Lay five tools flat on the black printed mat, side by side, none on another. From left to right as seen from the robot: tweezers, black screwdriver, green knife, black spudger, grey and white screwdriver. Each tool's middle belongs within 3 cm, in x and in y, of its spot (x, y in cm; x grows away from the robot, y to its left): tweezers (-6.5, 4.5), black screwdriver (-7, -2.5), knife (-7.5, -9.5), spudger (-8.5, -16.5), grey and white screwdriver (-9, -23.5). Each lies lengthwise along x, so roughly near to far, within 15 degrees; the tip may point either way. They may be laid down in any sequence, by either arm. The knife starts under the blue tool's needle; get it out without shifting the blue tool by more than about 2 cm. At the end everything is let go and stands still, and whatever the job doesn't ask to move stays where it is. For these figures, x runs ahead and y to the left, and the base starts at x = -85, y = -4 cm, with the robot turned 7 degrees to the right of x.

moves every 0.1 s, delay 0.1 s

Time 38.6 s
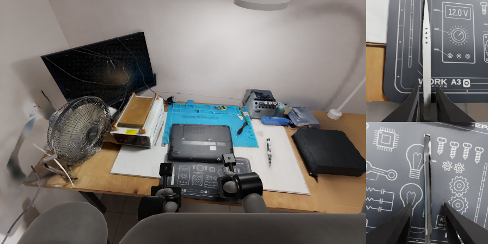C546 R550670332503591542599492509037e559611236 L495670326512583555599489494019e479609222

hold
hold
R500492500 L500492500
R500486500 L500485500
R514480511 L494472503499499501500
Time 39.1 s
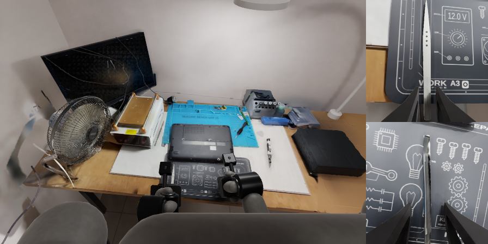C546 R550668333503590543599492509037e559611237 L494666327512582556599489494019e479609223

R526479521500502501500 L490463505497499502500
R543483533500507501500e506500531 L480471514493497506500
R548490537499511502500 L472484521490495509500
R548495539499512502500 L477493518493496507500
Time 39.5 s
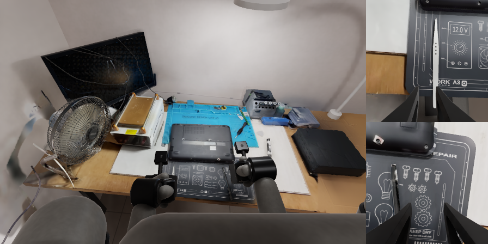C546 R566662345506590542600494500037e562611247 L487657330504588547600496498019e480610228

R547497540499510503500 L485496512496498504500
R545497540499509504500 L492500503497499502500e507500509
R547496541499509503500 L496501500e508499503
R544496542500510503500 L504500500
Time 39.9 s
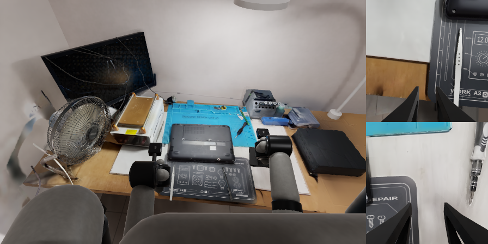C546 R587663359510592538599496484037e564607265 L481656334498590544600502501019e481611236

R543496541500512503500 L505500499
R533498535501508503500 L503500499
R525498529501503502500 L503500498
R515502517 L502500499
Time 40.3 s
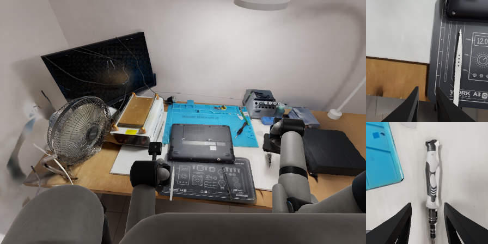C546 R601663373511592538596499473037e568600282 L482656334498590544600501501019e481611236

R510505507
R505504502
R501503499
hold
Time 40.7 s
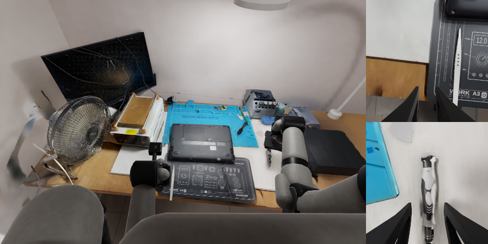C546 R604665375511592537596499473037e569596286 L482656334499590544600501501019e481611236

R502500499
R502500498
R502500498
hold
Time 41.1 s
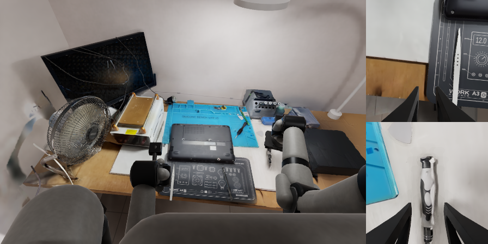C546 R604664375511592537596500473037e570596286 L482656334499590544600501501019e481611236

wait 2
R499502499
R499504498
R499505497
R498507496
R498508496500499500500
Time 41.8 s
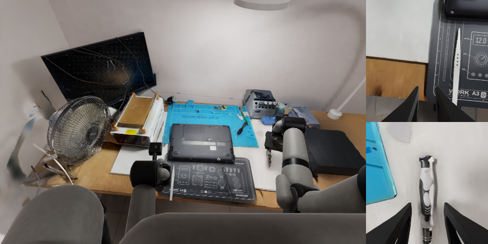C546 R604666375511592538596500473037e570597286 L482656334499590544600501501019e481611236

R498506497
R498506498
R498506500
R498505500
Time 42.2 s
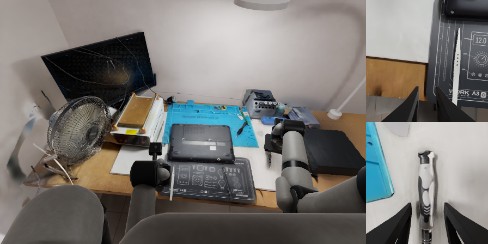C546 R604669374511592538596500473037e570597285 L482656334499590544600501501019e481611236

R499505500
R499504501
R499503501
hold
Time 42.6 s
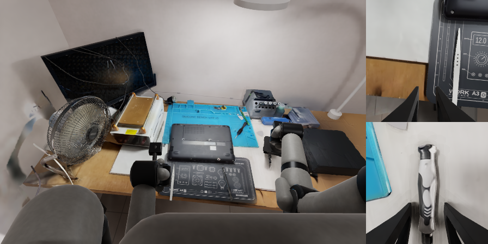C546 R604671373510592537596500474037e570597285 L482656334499590544600501501019e481611236

R500498502
R500498501
R499498501
R499499501
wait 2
R500499500499500500462
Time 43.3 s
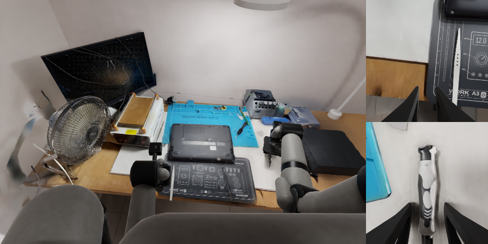C546 R604671374510592538597500474037e570597285 L482656334499590544600501501019e481611236

R500498500500500500462
R500498500500500500478
R500499499500500500483
R500499499500500500483
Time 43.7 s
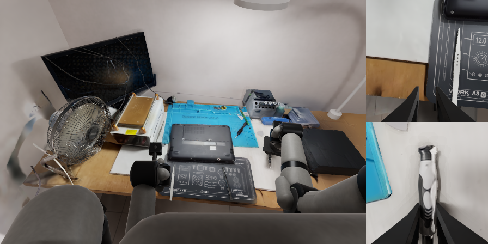C546 R604671374510592537597500474018e570597285 L482656334499590544600501501019e481611236

R500499500500500500483
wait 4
R499493499
R498487498
R486484487500498500490
R471485475500496500490
R460496459499493500490
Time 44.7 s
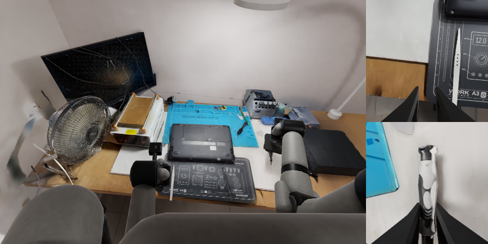C546 R599663371511591540597499476018e568602277 L482656334499590544600501501019e481611236

R455503451498490501490
R454505449497488501490
R458504450498489500490
R457504454499489500490
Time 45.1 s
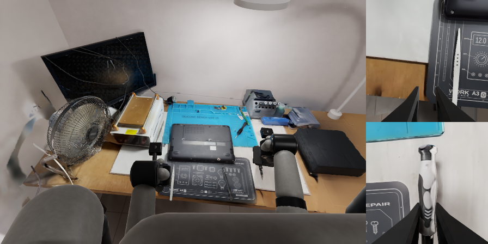C546 R580663353504592540600500491018e565610258 L482656334499590544600501501019e481611236

R459505455499488500490
R471506463498493499490
R478506471
R489507485
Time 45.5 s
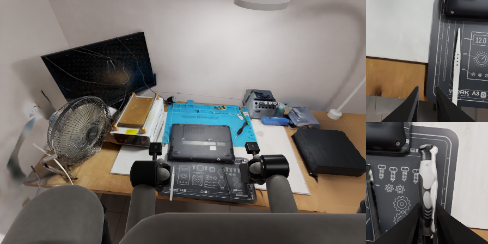C546 R566666338500592538600500501018e564612244 L482656334499590544600501501019e481611236

R495508496
R501509500
R502509500
R502505500
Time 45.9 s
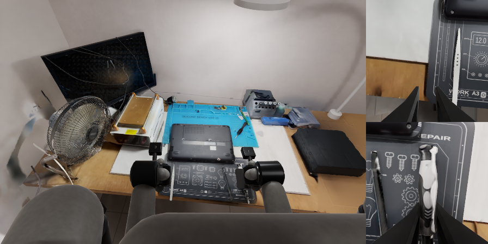C546 R565669337499592539600500502018e562612241 L482656334499590544600501501019e481611236

R502501500
hold
R502499500
hold
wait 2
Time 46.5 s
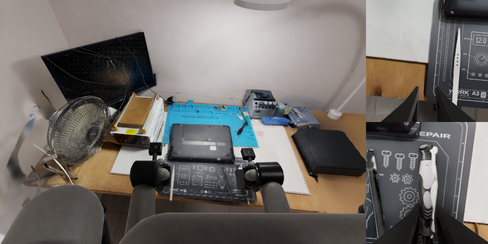C546 R565669337499592538600500502018e562612241 L482656334499590544600501501019e481611236

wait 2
R501499500501500500515
R500499500500500500515
R500500499500500500513
hold
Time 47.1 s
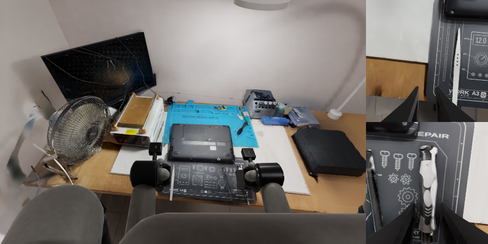C546 R565670337500592539600500501031e562612241 L482656334499590544600501501019e481611236

hold
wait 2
R500492500
R500486500
R506471505500501500500
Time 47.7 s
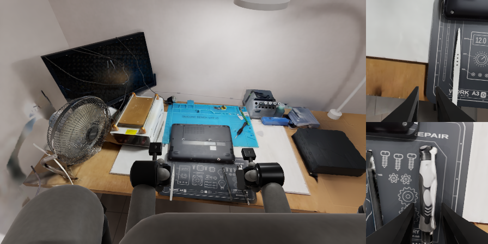C546 R565667337500592539600500501031e562612242 L482656334499590544600501501019e481611236

R513461509500503500500
R532467526502510500500
R548482535503517500500
R549494537502519502500
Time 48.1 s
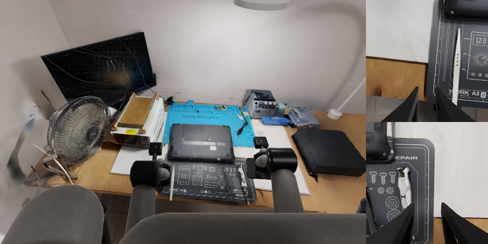C546 R580657344509592539599497486031e562611251 L482656334499590544600501501019e481611236

R545496539502518502500
R548494542503518501500
R548493543503518500500
R546493541503520500500
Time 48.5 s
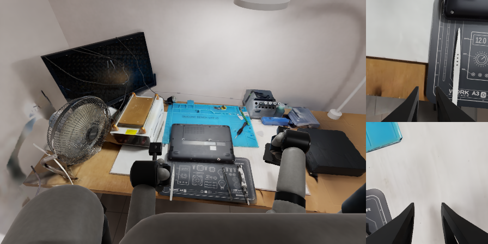C546 R599658356517591537593498462031e559607268 L482656334499590544600501501019e481611236

R541493540504521500500
R525495537504514500500
R512497535503507501500
R498498522
